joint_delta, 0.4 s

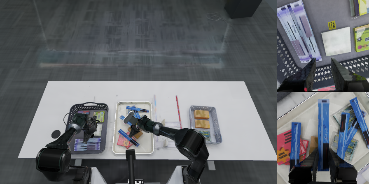R joints 53 104 -61 -11 29 6, 267 8 71, 30 25 -92, 78 -62 8, 19. L joints -6 85 -41 -4 50 -82, 225 266 84, 1 -1 -100, 97 -24 1, 30. Camera -84 -18 1031, 54 0 -84, -1 -100 -1

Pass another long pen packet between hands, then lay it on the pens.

R586484469504535559488 L352534379523584467501
